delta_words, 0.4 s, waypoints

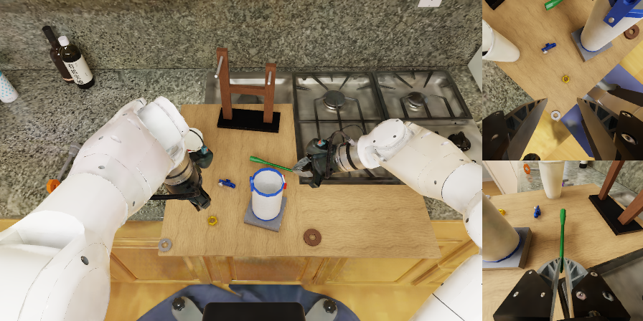R 132 811 519, -67 70 25, 34 -1 94, 6. L -131 708 376, 10 99 8, 69 -1 -72, 49. Camera 877, -2 82 57, 100 3 0

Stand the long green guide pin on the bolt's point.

R left 5 up 155 near 42 tipaway 13 ccw 7 tipright 8 close 6 L right 0 open 1
